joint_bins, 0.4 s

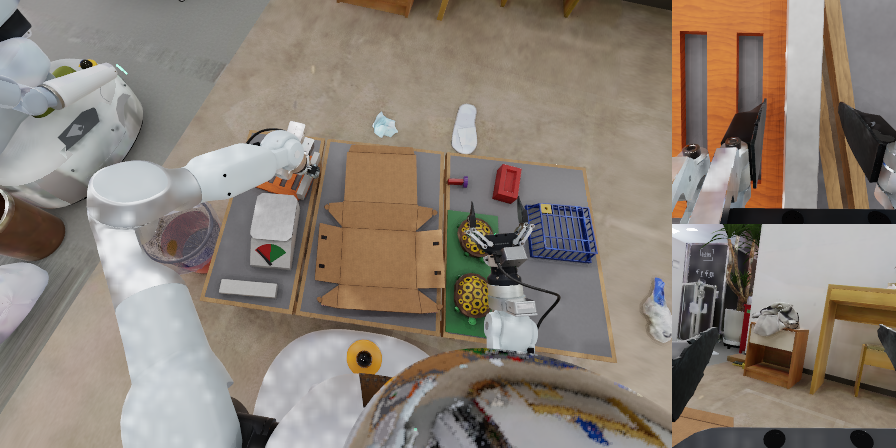R joints -82 78 38 111 11 25 -15, 481 -239 539, 91 23 34, 18 -97 15, 96. L joints -28 -52 89 -71 -122 33 -21, 638 239 279, 34 -7 -94, -18 -98 1, 47. Camera 129 67 1183, 36 6 -93, 14 -99 -1

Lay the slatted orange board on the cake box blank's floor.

128 128 128 128 128 128 128 255 121 122 147 130 120 120 134 23
